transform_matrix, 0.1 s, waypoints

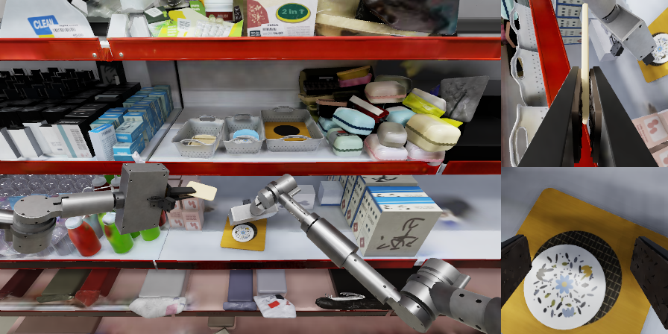R 712 19 59, 54 20 -82, 32 -95 -2, 71. L 553 160 321, 62 -69 -38, -26 29 -92, 3. Base. Camera 77 1 715, 83 0 -55, 0 -100 0
right matrix: 0.778 0.317 0.542 0.712 0.250 -0.948 0.196 0.019 0.576 -0.016 -0.817 0.059; gripper: 0.071
left matrix: -0.745 -0.256 0.616 0.553 -0.667 0.285 -0.688 0.160 0.000 -0.924 -0.383 0.321; gripper: 0.003
base: 0.000 0.000 0.000

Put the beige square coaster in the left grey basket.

right matrix: 0.800 0.271 0.535 0.711 0.227 -0.963 0.147 0.034 0.555 0.004 -0.832 0.061; gripper: 0.078
left matrix: -0.743 -0.239 0.625 0.555 -0.670 0.263 -0.694 0.177 0.001 -0.935 -0.356 0.396; gripper: 0.000
base: 0.000 0.000 0.002
